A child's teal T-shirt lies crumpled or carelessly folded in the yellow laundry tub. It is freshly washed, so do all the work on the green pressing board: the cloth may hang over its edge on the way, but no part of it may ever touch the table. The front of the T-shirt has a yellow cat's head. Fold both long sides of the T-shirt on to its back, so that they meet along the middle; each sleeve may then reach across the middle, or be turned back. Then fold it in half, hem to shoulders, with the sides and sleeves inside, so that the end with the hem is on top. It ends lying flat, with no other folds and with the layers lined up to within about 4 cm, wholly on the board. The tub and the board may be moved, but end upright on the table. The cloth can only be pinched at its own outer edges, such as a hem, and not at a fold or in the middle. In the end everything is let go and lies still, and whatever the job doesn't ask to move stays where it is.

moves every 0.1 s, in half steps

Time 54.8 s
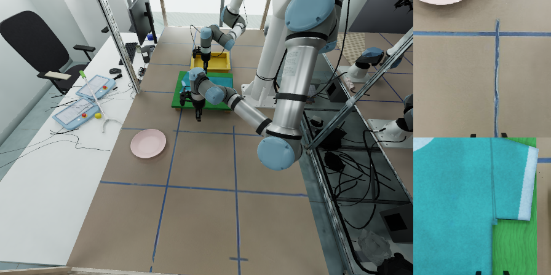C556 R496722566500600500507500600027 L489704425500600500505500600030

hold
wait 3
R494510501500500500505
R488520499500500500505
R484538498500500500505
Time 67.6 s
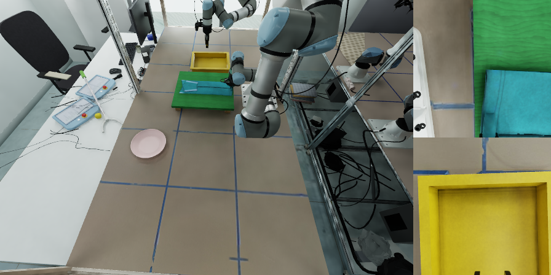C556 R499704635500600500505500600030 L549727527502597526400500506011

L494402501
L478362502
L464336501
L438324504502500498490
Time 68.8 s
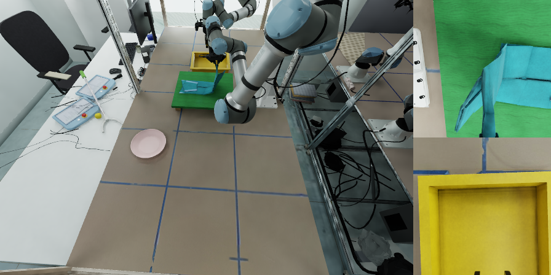C556 R499704635500600500505500600030 L517681529513596525401512506011

L294460510499498472490
L292486510499500472490
L292508510499500472490
L296536510500500474490
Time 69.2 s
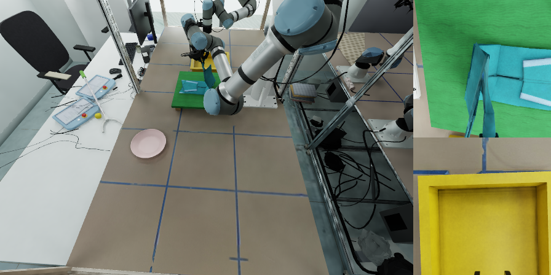C556 R499704635500600500505500600030 L493678530524594524403524505011

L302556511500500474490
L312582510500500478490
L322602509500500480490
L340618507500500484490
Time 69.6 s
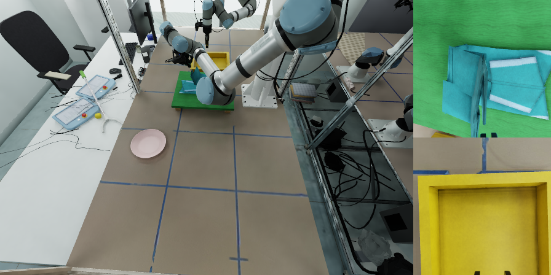C556 R499704635500600500505500600030 L470686532534591524406534505008

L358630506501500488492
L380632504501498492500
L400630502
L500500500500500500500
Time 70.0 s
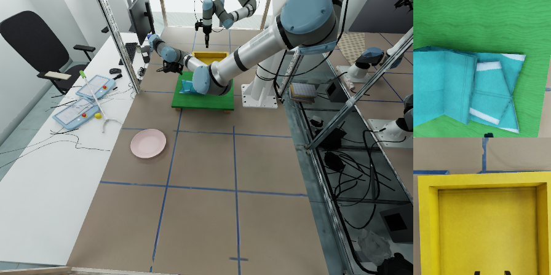C556 R499704635500600500505500600030 L452704533539589524408539505000

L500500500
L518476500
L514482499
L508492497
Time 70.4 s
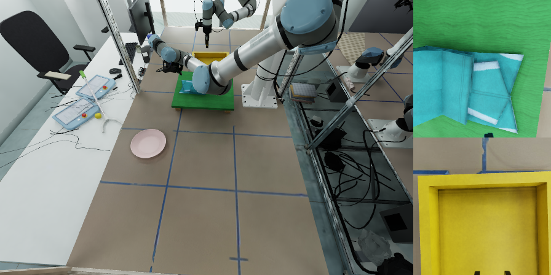C556 R499704635500600500505500600030 L452703533538589524408538505000

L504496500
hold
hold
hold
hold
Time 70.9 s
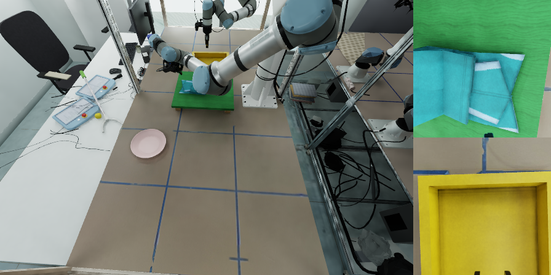C556 R499704635500600500505500600030 L453702533538589524408538505000

L508506503498502502514
L517508504497504506511
L535520513490508519522
L550528517485512530522
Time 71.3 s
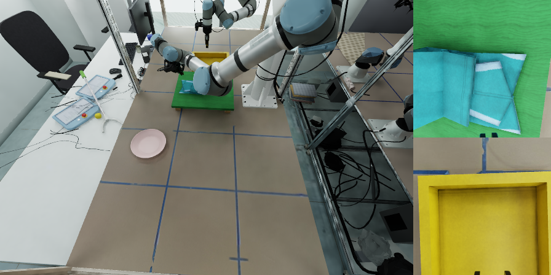C556 R499704635500600500505500600030 L455703533536591521407535506011

L571538525478516542523
L585546532475522553521
L590546534473522555514
L590546534473522555511
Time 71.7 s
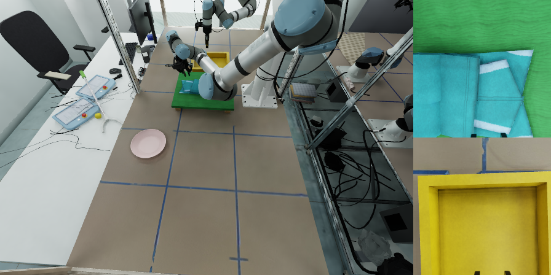C556 R499704635500600500505500600030 L464709537518598509402517512031

L573536527478518544500
L558528523483514536500
L538516514488510523500
L523510510493506515500
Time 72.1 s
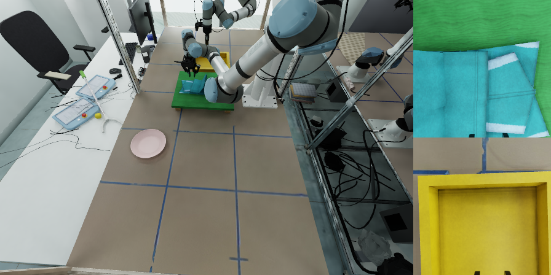C556 R499704635500600500505500600030 L472712540503600501402503517033

L513504505497502506500
L504502502
hold
hold
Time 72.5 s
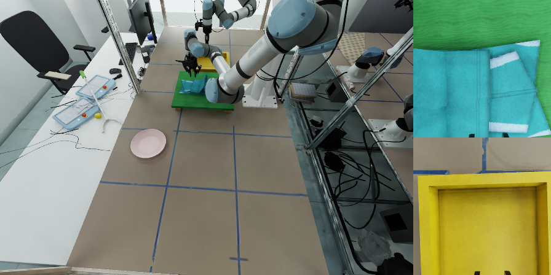C556 R499704635500600500505500600030 L473713540501600500402501518033

hold
L500510498
L499520494
L497544488500500502500
L496566482
L496572484
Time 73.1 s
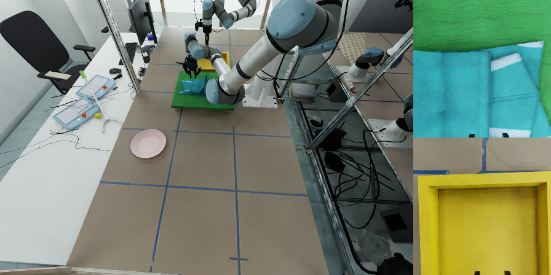C556 R499704635500600500505500600030 L473717539500600500402500518033

L497572486
L497558490
L497546492
L500530496500502500467
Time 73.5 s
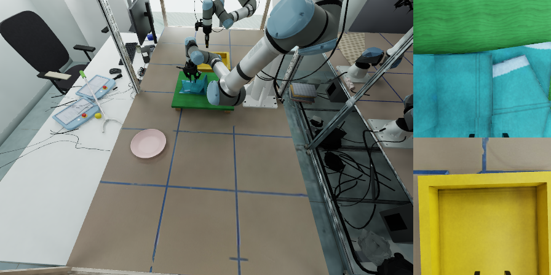C556 R499704635500600500505500600030 L473724538500600500402500518033

L500518498500502500467
L500510498500502500467
L500506498
L500504498500500500477
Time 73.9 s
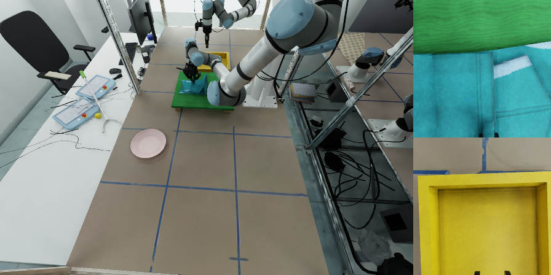C556 R499704635500600500505500600030 L473726538500600500402500519012

L500502498500500500488
L500502500500500500488
L500500500500500500488
hold
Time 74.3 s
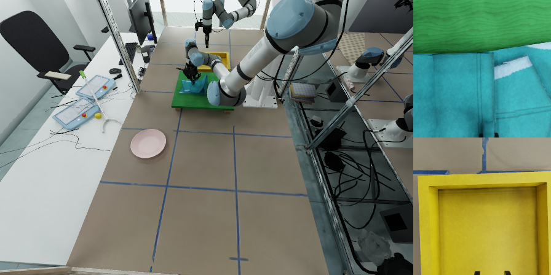C556 R499704635500600500505500600030 L473726537500600500402500519012

hold
hold
hold
hold
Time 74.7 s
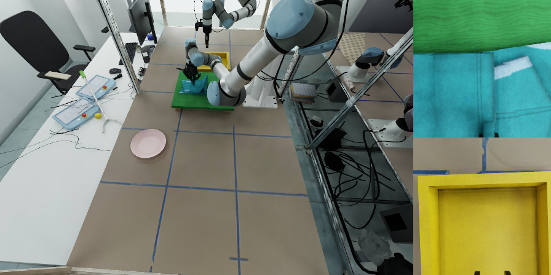C556 R499704635500600500505500600030 L473726537500600500402500519012

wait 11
L496496500
L492494501
L480486500500496500490
L470480501500494500490
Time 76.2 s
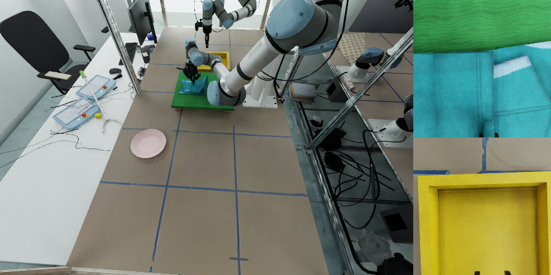C556 R499704635500600500505500600030 L472725538500600500402500519012

L452476499500490500490
L440474498500488500490
L428478499500486500490
L420482500500484500490
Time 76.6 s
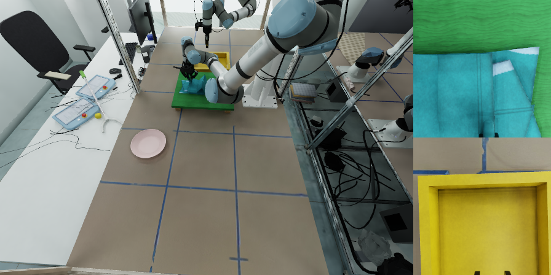C556 R499704635500600500505500600030 L466723538500600500401500514012

L416490500500484500490
L413496498500484500490
L417504498500486500490
L421510498500488500490
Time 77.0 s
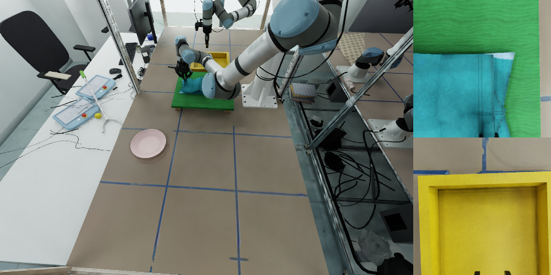C556 R499704635500600500505500600030 L456722538500600500400500508012

L434516498500492500490
L442518500500494500490
L456516498
L466514499
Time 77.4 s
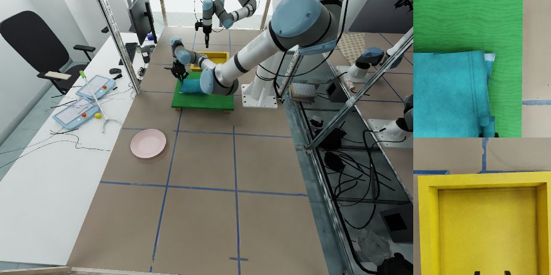C556 R499704635500600500505500600030 L449724538500600500400500505012

L478508498
L486504499
L492502499
L494500499
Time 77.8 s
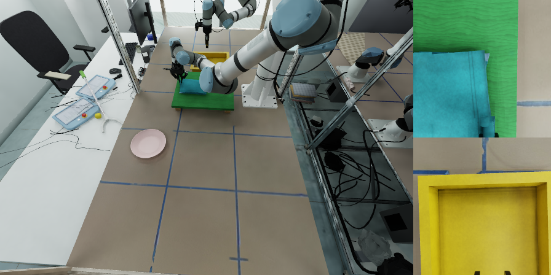C556 R499704635500600500505500600030 L448725538500600500400500505012

L496500498
L496500498
L496500498
hold
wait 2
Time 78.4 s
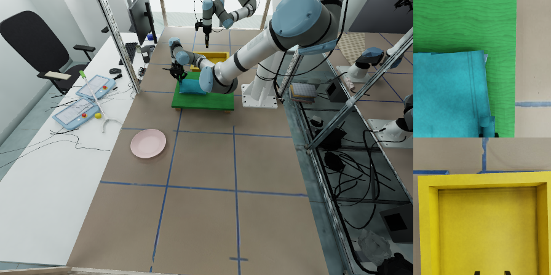C556 R499704635500600500505500600030 L447725538500600500400500505012

hold
hold
L500500500500500500523
L500500500500500500523
L500500500500500500523
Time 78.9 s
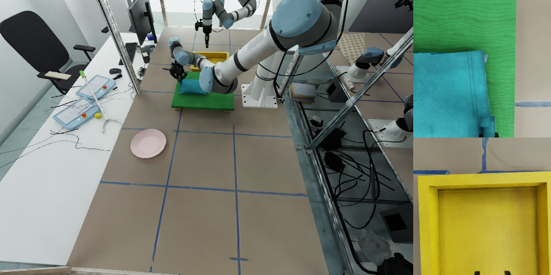C556 R499704635500600500505500600030 L447725538500600500400500505015

L500500500500500500523
L500500500500500500518
hold
hold
